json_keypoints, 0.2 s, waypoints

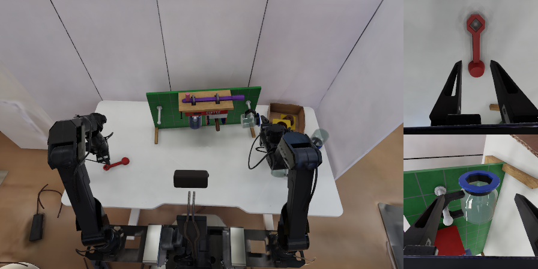R 475 -283 129, 92 8 -37, -37 -10 -93, 91. L 321 393 79, 0 0 -100, 93 36 0, 37. Camera -170 -31 992, 57 2 -82, 3 -100 0
{"right": {"points": [364.5, -292.1, 173.4, 495.8, -277.5, 180.0, 455.0, -288.3, 77.0]}, "left": {"points": [320.8, 392.7, 198.8, 347.4, 402.8, 78.7, 293.8, 382.3, 78.8]}}

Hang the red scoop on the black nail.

{"right": {"points": [364.8, -291.9, 174.0, 496.3, -277.2, 180.7, 454.8, -288.1, 76.8]}, "left": {"points": [322.5, 397.1, 198.8, 347.9, 407.5, 78.6, 295.8, 386.0, 79.0]}}
